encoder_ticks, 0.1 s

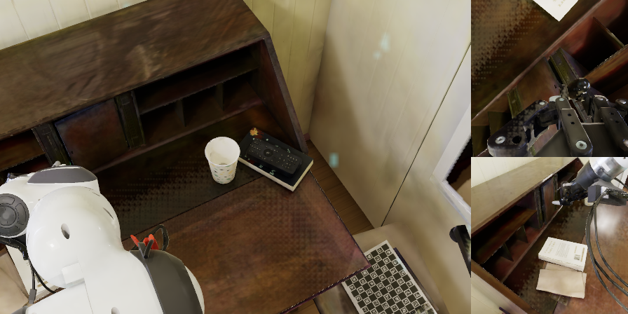R joints 26 -4 -28 -140 -79 172 118, 585 39 207, 64 -12 -76, 56 75 35, 19. Camera -135 -68 1198, 50 -25 -83, -44 -90 0
2343,2007,1734,456,1149,4008,3390,19

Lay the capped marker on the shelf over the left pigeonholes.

2367,2060,1772,518,968,3935,3552,0
